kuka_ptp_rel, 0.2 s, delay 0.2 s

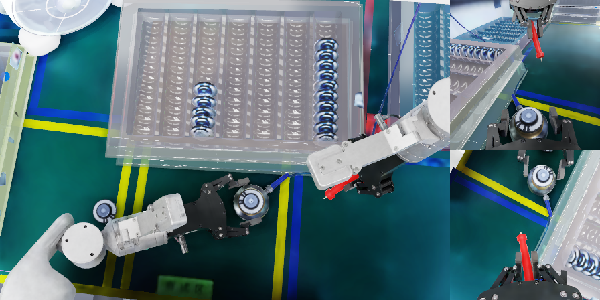R joints 83 53 -104 -106 23 14 62, 307 -102 113, -22 36 -91, 86 52 0, 13. L joints 24 34 20 -97 -14 -18 -41, 263 49 43, 39 -89 -23, -91 -41 1, 58. Camera 149 14 890, 23 9 -97, 12 -99 -6

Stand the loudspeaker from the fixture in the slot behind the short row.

R: GRIP(0.0)
L: PTP_REL {A1 0.21, A2 0.13, A3 -0.11, A4 -0.04, A5 -0.08, A6 -0.16, A7 -0.03}
L: GRIP(16.8)
